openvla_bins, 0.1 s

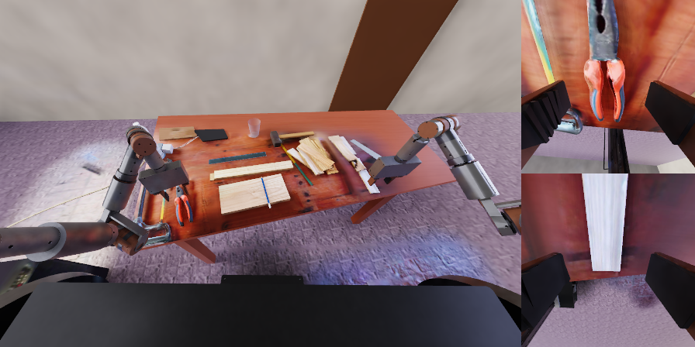R 527 35 742, 2 60 80, 99 -9 5, 68. L -352 87 703, 8 72 69, 92 -32 23, 72. Base. Head 0 53. Camera 678, -1 -60 -80

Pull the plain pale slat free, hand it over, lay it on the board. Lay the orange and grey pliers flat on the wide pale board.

128 129 131 128 128 128 241 128 130 129 127 128 127 255 128 128 128 128 128
